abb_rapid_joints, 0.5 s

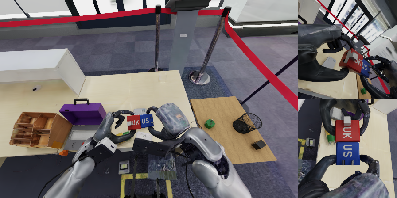R joints -16 -5 31 -106 55 20 6, 393 -29 270, 36 56 -75, 88 7 47, 43, tips 72 92 130, 62 147 132, 38 110 68, 21 117 74, -1 120 70. L joints -15 4 -32 -84 -23 9 -23, 390 34 267, 20 -96 -21, -88 -8 -47, 48, tips 54 -89 137, 45 -155 139, 17 -116 74, -1 -125 83, -22 -128 77. Camera 227 -33 638, 58 1 -82, -3 -100 -3
T_ROB_R: MoveAbsJ [-15.8,-5.0,31.0,-106.3,55.0,20.5,6.3], vmax, fine, tool0;
T_ROB_R: g_MoveTo 43.3;
T_ROB_R: Set_thumb [72.5,91.6,130.1];
T_ROB_R: Set_index [61.7,147.2,131.5];
T_ROB_R: Set_middle [37.6,110.3,68.4];
T_ROB_R: Set_ring [20.7,116.8,74.2];
T_ROB_R: Set_little [-0.8,120.1,69.9];
T_ROB_L: MoveAbsJ [-14.6,3.6,-31.7,-83.5,-22.7,9.0,-23.1], vmax, fine, tool0;
T_ROB_L: g_MoveTo 47.8;
T_ROB_L: Set_thumb [54.4,-89.2,137.4];
T_ROB_L: Set_index [44.6,-155.4,138.7];
T_ROB_L: Set_middle [16.9,-115.5,74.3];
T_ROB_L: Set_ring [-0.7,-124.6,83.5];
T_ROB_L: Set_little [-22.3,-128.0,77.3];

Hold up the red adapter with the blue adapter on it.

T_ROB_R: g_MoveTo 65.6;
T_ROB_R: Set_thumb [72.5,74.9,133.4];
T_ROB_R: Set_index [62.5,151.7,132.1];
T_ROB_L: MoveAbsJ [-14.7,3.7,-31.9,-83.5,-22.6,9.2,-23.1], vmax, fine, tool0;
T_ROB_L: g_MoveTo 35.1;
T_ROB_L: Set_thumb [54.4,-89.0,137.4];
T_ROB_L: Set_index [44.7,-155.8,138.8];
T_ROB_L: Set_middle [16.9,-115.6,74.3];
